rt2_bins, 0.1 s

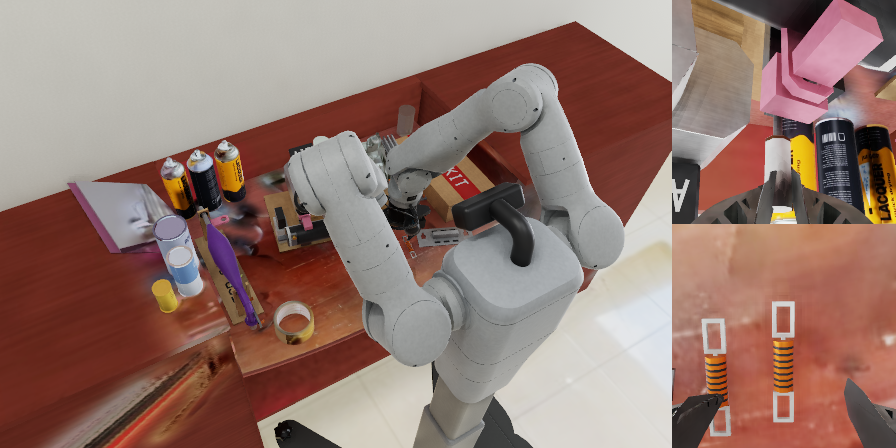R 350 -42 58, 0 0 -100, 22 98 0, 63. L 493 154 186, 72 20 -67, -29 96 -2, 11. Camera -363 525 1178, 57 -31 -76, -48 -88 0

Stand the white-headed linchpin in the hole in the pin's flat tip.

0 128 128 128 128 128 128 58 128 128 127 128 128 128 255
